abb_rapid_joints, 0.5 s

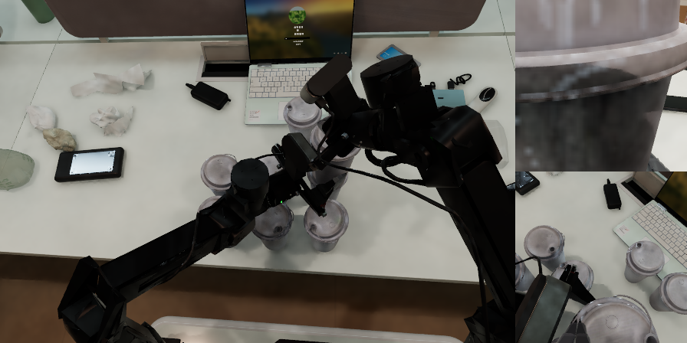R joints 34 102 132 -71 -12 -10, 350 -33 381, 49 58 -66, 75 -66 -2, 0. L joints -39 93 58 28 18 1, 359 -51 241, 54 -83 -13, -84 -54 3, 69. Camera -14 -17 930, 45 14 -88, 8 -99 -11
T_ROB_R: MoveAbsJ [34.5,101.7,132.2,-71.2,-12.0,-10.0], vmax, fine, tool0;
T_ROB_R: g_MoveTo 0.0;
T_ROB_L: MoveAbsJ [-39.5,93.2,58.3,27.6,18.0,1.5], vmax, fine, tool0;
T_ROB_L: g_MoveTo 68.7;

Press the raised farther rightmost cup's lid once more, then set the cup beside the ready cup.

T_ROB_R: MoveAbsJ [38.1,98.6,125.2,-64.1,-7.2,-5.7], vmax, fine, tool0;
T_ROB_L: MoveAbsJ [-31.1,90.9,56.0,29.7,38.1,3.0], vmax, fine, tool0;
T_ROB_L: g_MoveTo 50.2;
